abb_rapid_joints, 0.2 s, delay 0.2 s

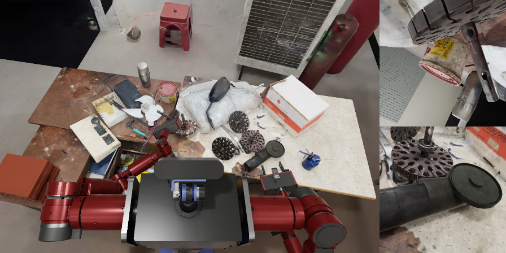R joints 51 -93 78 115 -51 -14 -154, 286 -432 159, 92 0 -38, 12 -95 29, 78. L joints -105 -113 141 -65 48 58 86, 583 103 122, 81 -9 -58, -22 87 -45, 78. Camera -141 4 1255, 52 -1 -85, 0 -100 1
T_ROB_R: MoveAbsJ [51.5,-92.7,78.0,115.1,-51.3,-14.2,-153.8], vmax, fine, tool0;
T_ROB_R: g_MoveTo 77.8;
T_ROB_L: MoveAbsJ [-104.6,-112.9,141.0,-65.0,48.0,57.7,85.9], vmax, fine, tool0;
T_ROB_L: g_MoveTo 77.8;

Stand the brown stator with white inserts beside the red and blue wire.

T_ROB_L: MoveAbsJ [-102.6,-113.2,143.0,-67.5,49.7,55.6,87.5], vmax, fine, tool0;
